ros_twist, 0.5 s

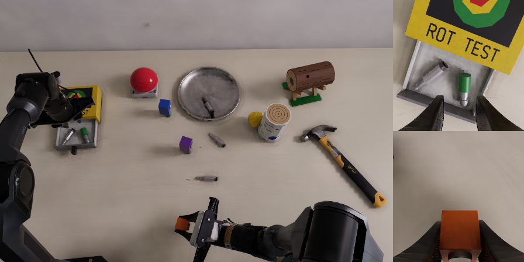R 124 39 52, 26 83 -50, 96 -30 0, 28. L 404 346 103, 14 6 -99, 40 -92 0, 29. Camera 1 1 876, 43 0 -90, -2 -100 0

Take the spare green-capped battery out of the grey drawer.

right_twist: {linear: {x: 0.002, y: 0.000, z: 0.016}, angular: {x: 0.00, y: 0.00, z: 0.00}}
right_gripper: {position: 0.018}
left_twist: {linear: {x: 0.004, y: 0.001, z: -0.044}, angular: {x: 0.01, y: 0.01, z: 0.00}}
left_gripper: {position: 0.030}
